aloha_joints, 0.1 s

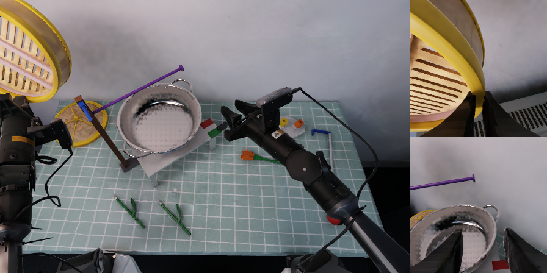R joints 30 69 -57 53 8 -47, 343 -78 364, 79 57 -23, 55 -82 -14, 34. L joints 18 58 -53 29 12 70, 330 412 400, 91 39 -16, -22 12 -97, 6. Camera -17 -15 849, 50 1 -87, 1 -100 0
[0.310, 1.006, -0.930, 0.505, 0.210, 1.223, 0.06, 0.516, 1.201, -0.995, 0.927, 0.146, -0.814, 0.34]

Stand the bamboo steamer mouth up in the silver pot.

[0.297, 0.960, -0.988, 0.440, 0.119, 1.239, 0.00, 0.478, 1.188, -1.044, 0.930, 0.246, -0.695, 0.34]
